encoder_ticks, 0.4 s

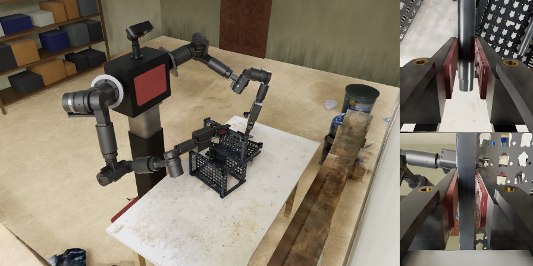R joints -77 92 113 -106 86 79 29, 481 3 346, 18 98 -12, -2 -12 -99, 15. L joints 24 70 -61 -71 -70 110 102, 481 240 170, -16 -16 -97, -36 93 -9, 17. Camera 1064 -1096 1165, -46 68 -56, 83 56 0
1175,3100,3338,840,3030,2944,2377,15,2325,2842,1355,1237,1255,3296,3207,17

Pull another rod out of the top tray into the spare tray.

1175,3099,3340,841,3030,2945,2377,0,2416,2876,1445,1241,1286,3263,3400,11
